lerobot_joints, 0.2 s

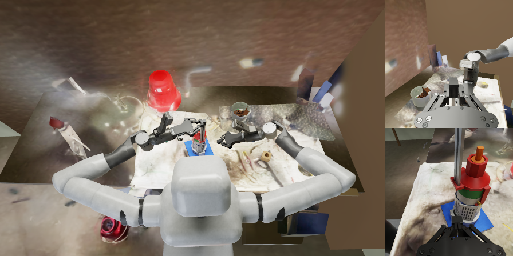R joints 95 73 -111 -106 66 -1 51, 360 -113 191, 4 90 -42, 100 -4 0, 0. L joints -84 68 92 -127 -85 -10 -15, 364 -20 369, 29 -95 8, -96 -30 0, 15. Camera -124 25 1135, 52 -1 -86, -3 -100 -1
{"right_j1.pos": 95.1, "right_j2.pos": 73.2, "right_j3.pos": -111.2, "right_j4.pos": -105.9, "right_j5.pos": 66.0, "right_j6.pos": -1.2, "right_j7.pos": 51.2, "right_grip.pos": 0, "left_j1.pos": -84.2, "left_j2.pos": 67.8, "left_j3.pos": 92.0, "left_j4.pos": -126.9, "left_j5.pos": -84.9, "left_j6.pos": -9.9, "left_j7.pos": -14.7, "left_grip.pos": 21}

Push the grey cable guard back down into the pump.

{"right_j1.pos": 95.1, "right_j2.pos": 73.2, "right_j3.pos": -111.2, "right_j4.pos": -105.9, "right_j5.pos": 66.0, "right_j6.pos": -1.2, "right_j7.pos": 51.2, "right_grip.pos": 0, "left_j1.pos": -83.4, "left_j2.pos": 67.7, "left_j3.pos": 92.6, "left_j4.pos": -126.8, "left_j5.pos": -83.9, "left_j6.pos": -10.9, "left_j7.pos": -14.6, "left_grip.pos": 0}
